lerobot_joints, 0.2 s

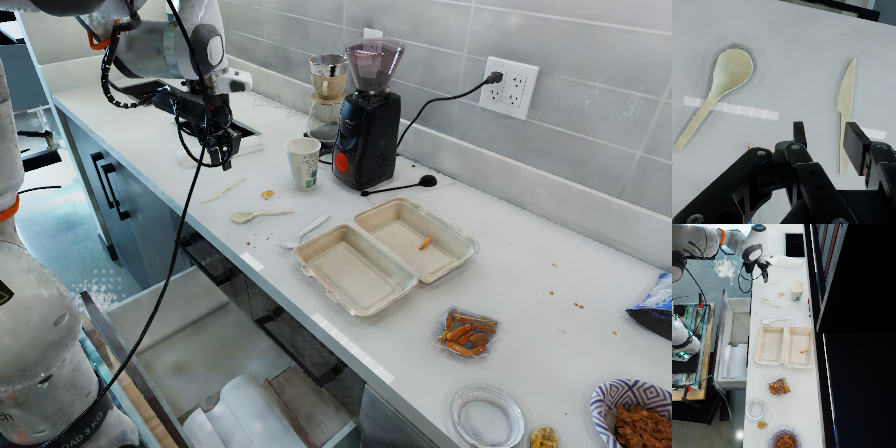R joints 9 12 28 -118 -6 130 30, 474 340 109, 0 2 -100, -15 99 2, 35. Camera 32 -481 576, 57 58 -58, 71 -70 0
{"j1.pos": 8.6, "j2.pos": 12.0, "j3.pos": 27.6, "j4.pos": -118.2, "j5.pos": -6.2, "j6.pos": 130.0, "j7.pos": 30.5, "grip.pos": 40}

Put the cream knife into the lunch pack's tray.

{"j1.pos": 11.0, "j2.pos": 19.6, "j3.pos": 27.0, "j4.pos": -109.4, "j5.pos": -10.4, "j6.pos": 127.0, "j7.pos": 33.2, "grip.pos": 40}
